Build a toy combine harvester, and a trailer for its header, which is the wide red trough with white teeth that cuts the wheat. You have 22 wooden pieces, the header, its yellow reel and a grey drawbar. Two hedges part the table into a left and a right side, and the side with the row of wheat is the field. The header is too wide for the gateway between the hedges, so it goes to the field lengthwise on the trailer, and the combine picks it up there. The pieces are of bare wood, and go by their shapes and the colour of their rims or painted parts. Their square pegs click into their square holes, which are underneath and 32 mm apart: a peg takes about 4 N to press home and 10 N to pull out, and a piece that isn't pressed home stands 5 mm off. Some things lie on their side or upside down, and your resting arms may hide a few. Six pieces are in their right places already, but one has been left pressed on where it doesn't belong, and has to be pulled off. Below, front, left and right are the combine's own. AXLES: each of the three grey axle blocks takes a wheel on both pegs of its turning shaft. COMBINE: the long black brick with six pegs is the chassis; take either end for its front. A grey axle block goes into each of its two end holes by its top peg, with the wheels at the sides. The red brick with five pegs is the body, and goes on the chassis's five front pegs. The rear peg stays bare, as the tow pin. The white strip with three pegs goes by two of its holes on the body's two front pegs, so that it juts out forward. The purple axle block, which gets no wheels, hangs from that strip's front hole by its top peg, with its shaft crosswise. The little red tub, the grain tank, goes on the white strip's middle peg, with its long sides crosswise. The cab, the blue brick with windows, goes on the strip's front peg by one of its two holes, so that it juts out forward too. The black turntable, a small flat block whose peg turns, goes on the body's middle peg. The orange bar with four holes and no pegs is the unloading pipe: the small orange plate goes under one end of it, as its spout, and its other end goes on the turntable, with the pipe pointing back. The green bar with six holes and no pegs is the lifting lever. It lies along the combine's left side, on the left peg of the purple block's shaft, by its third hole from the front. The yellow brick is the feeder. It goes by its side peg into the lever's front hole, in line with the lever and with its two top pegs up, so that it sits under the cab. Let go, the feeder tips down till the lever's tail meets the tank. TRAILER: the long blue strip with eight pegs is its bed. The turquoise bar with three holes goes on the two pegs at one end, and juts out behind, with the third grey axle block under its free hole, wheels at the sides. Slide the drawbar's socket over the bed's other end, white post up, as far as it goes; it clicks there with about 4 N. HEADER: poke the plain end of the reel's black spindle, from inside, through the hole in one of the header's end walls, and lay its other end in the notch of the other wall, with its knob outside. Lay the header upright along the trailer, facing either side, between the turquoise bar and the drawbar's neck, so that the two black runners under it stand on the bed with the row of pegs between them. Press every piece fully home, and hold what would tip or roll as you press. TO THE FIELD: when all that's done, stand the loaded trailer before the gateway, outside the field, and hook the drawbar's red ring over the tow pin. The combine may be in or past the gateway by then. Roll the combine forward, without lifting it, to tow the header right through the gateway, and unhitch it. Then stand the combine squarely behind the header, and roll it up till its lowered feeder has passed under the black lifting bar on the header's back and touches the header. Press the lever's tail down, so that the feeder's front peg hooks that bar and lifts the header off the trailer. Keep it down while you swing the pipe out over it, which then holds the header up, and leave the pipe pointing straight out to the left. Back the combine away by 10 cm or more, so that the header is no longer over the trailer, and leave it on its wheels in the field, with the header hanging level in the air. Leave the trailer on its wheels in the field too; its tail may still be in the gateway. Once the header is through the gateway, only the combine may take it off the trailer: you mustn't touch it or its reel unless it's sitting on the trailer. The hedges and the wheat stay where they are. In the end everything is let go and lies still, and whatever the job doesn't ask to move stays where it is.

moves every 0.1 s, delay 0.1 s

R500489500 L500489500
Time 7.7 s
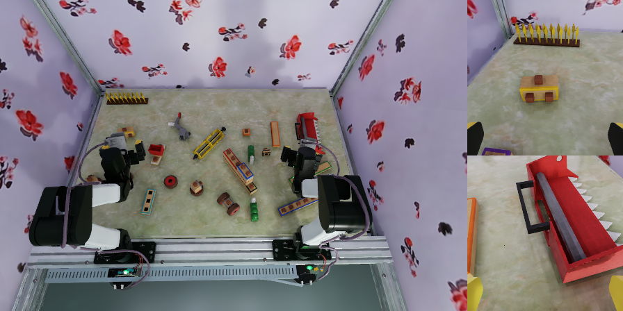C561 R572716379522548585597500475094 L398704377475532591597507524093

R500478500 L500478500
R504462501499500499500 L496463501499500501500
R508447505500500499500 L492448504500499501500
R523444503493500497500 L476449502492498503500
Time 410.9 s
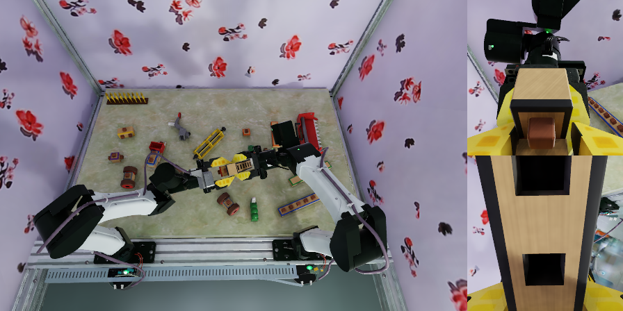C561 R501674337408538492526543413031 L501667333597486521525543413035

L500498499500501499470
L500498499500501499470
L500498499500501499470
L500498499
L500498499
L500498499
L500498499
L500498499
L500498500
L500498500
hold
L500498500
L500498500
L500498500
L500498499
L500498500
R500500501500500500518 L500498500
R500500501500500500518 L500498500
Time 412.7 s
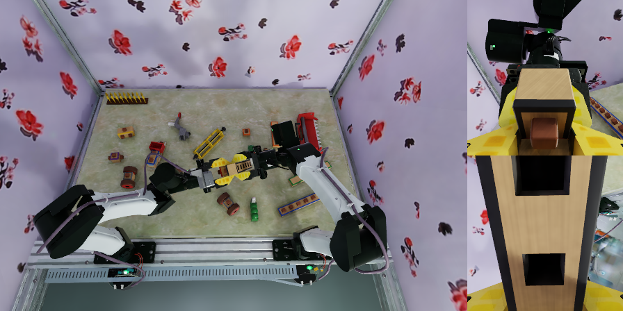C561 R501674337408538492526543413032 L501667333597486522526543414031

R500500501500500500516 L500498499
R500502500 L500498499
R500503499 L500497499
R500503499 L500497499
R506500499 L500497500
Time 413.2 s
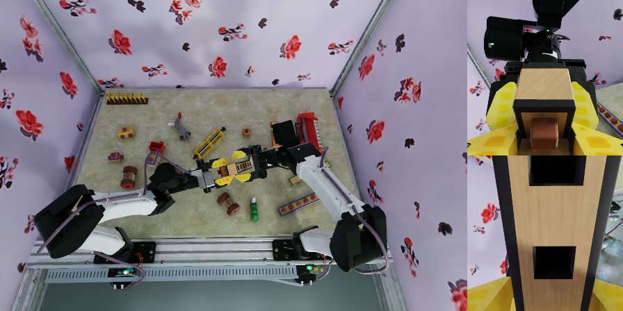C561 R501673338408538492526544414048 L501667333597486522526543414031

R513498500 L499497500
R518496499 L499497500
R518498495497499499500 L500497499
R516500494497498499500
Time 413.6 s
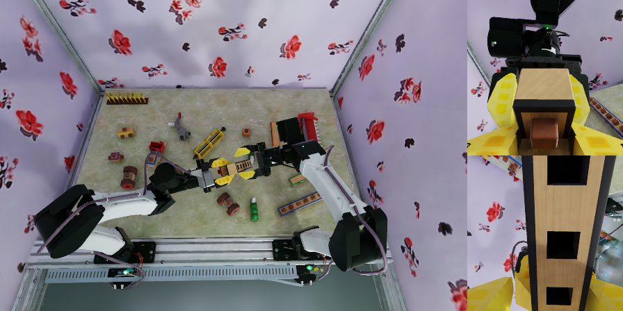C561 R505670339407537495523546414048 L501666333596485522527543414031

R512502493496498498500
R510504493495497498500
R509505494494497498500
R509507495493498499500
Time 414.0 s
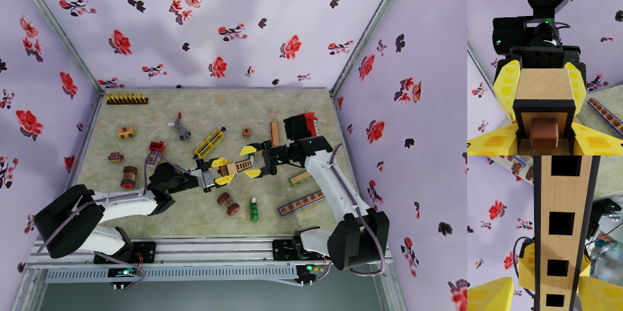C561 R508668340407538496524549416048 L501666333596485522526544414031

R509507494493498499500
R507508492492498499500
R505508493492498499500
R502509493492498499500
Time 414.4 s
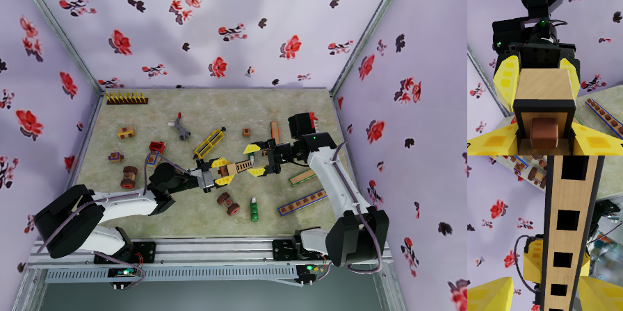C561 R511667340407538496524550417048 L501666332597485521526543414031

R501510493492498499500
R500510494492498499500
R500510494492498499500
R500510495491499499500
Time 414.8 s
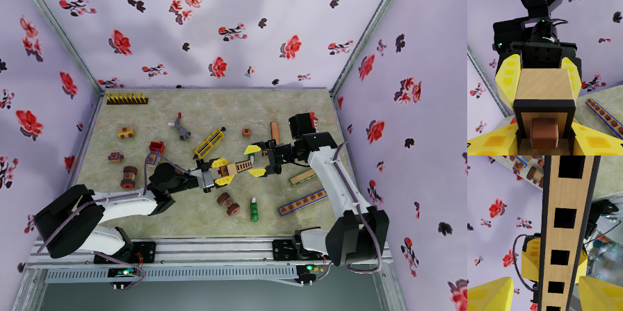C561 R511667339408538496524550417048 L501666332597485521526543414031

R500509495491499499500
R500509495491499499500
R500509495491499499500
R500509495491499499500
R500509495491499499500
R500508495493499499500
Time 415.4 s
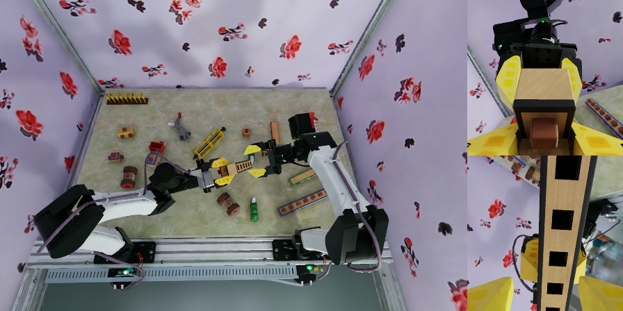C561 R511668339408538495525548416048 L501666332597485521526543414031

R500505496496499499500
R500503496
R500502497
R500502498
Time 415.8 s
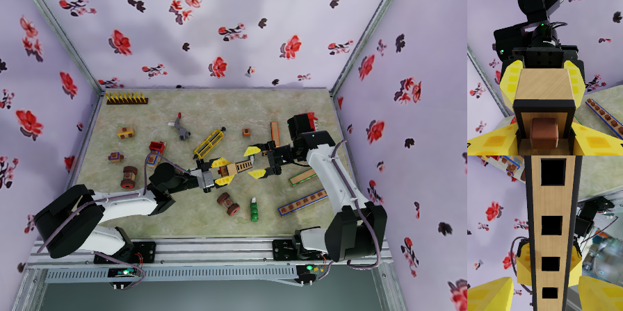C561 R511669339408538493525545414048 L501666332597485521526543414031

R500502498
R500502498
R500502498
R500502499
R500502499
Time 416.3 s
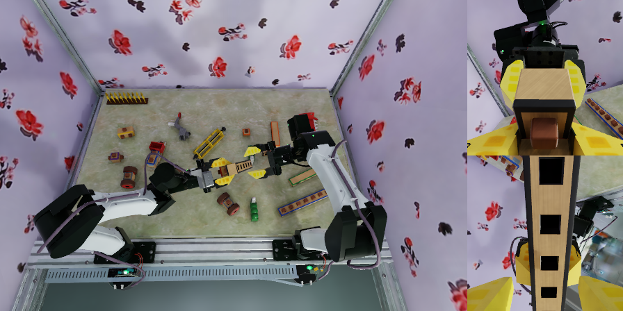C561 R511669338408538493525545414048 L501666332597485521526543413031

hold
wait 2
L498487507500497502490
L496475513500495504490
L490469524501490508490
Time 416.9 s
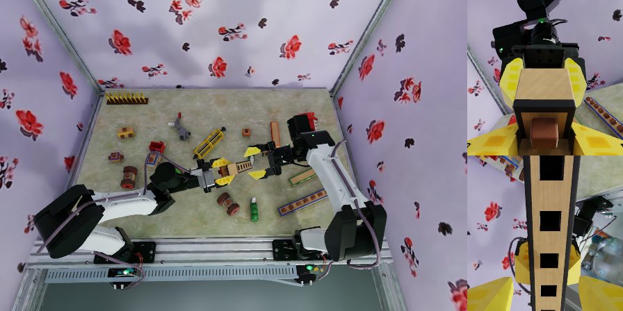C561 R511669338408538492526544414048 L501666333597487521525542413031

L483468534503485510490
L484484531502486511490
L482503534499484515490
L479513537498483519490
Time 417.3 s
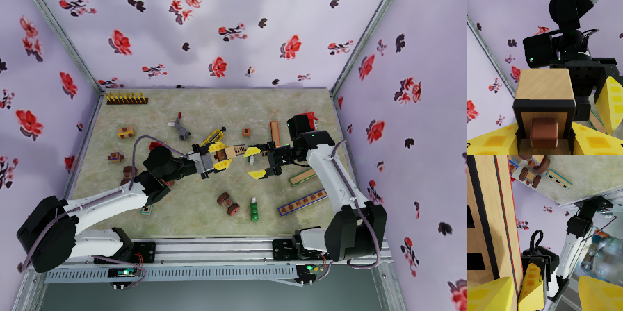C561 R511669338408538492526544414048 L498656342595494532531545416031

L481510529499486515490
L476503530501485515490
L473502530502485516490
L477499524503488512490
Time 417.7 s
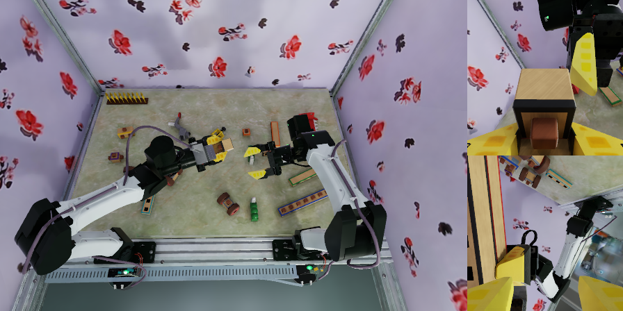C561 R511669338408538492526544414048 L494660350590509543534546418031

L472501525503487514490
L468505525502487516490
L473501520503489513490
L469501521503488515490
